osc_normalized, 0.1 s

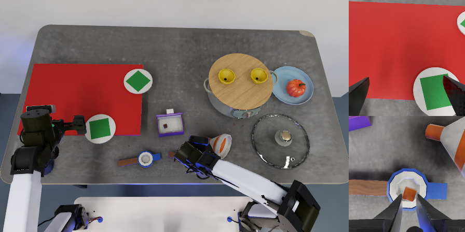R 208 -119 63, 33 -6 -94, -15 -99 1, 15. L 299 319 243, 70 5 -71, 7 -100 0, 87. Camera -1 -3 993, 38 -3 -92, -1 -100 3

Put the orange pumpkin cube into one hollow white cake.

[-0.001, -0.004, -0.017, 0.000, 0.000, 0.000, 1.00, 0.000, 0.000, 0.000, 0.000, 0.000, 0.000, -1.00]
